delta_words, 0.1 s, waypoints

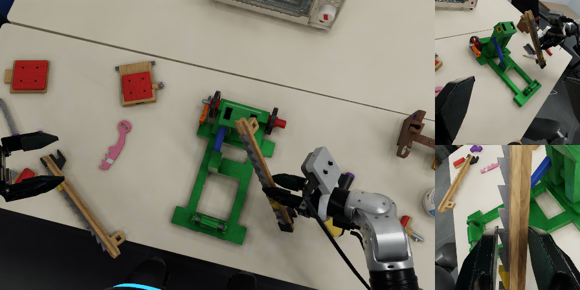R 92 697 117, -85 41 33, 51 44 74, 24. L -240 591 138, 93 25 27, 36 -46 -81, 81. Camera 808, 0 97 26, 100 0 0

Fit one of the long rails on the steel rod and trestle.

R left 18 up 12 away 18 tipnear 2 cw 5 tipleft 14 close 24 L right 0 tipaway 0 open 1
